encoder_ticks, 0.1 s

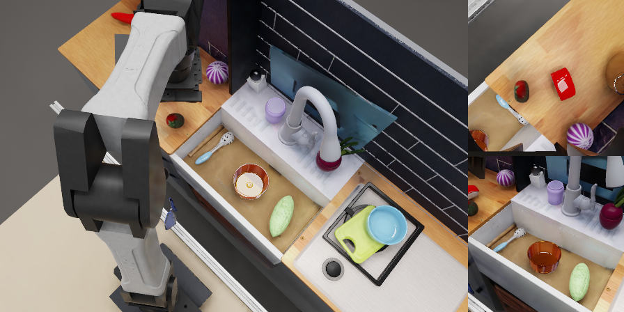R joints 35 111 93 -65 -14 -103, 330 233 117, -4 26 -96, 66 73 17, 55. Camera 113 -87 762, 24 23 -94, 69 -73 0
2451,3309,3101,1311,1891,881,55

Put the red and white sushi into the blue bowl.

2514,3429,3235,1264,1947,776,54
